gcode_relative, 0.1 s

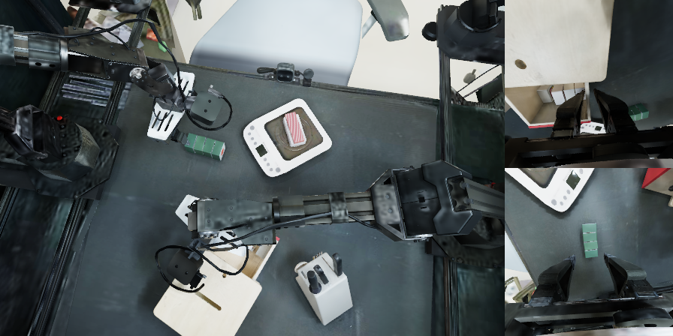R -87 -187 96, 5 26 -96, 98 -18 0, 56. L 111 -80 62, -3 -2 -100, -38 -92 3, 16. Camera 178 -6 745, -29 -4 -96, -16 99 0

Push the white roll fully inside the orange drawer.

T2 G91 G1 X-0.3 Y0.1 Z0.0
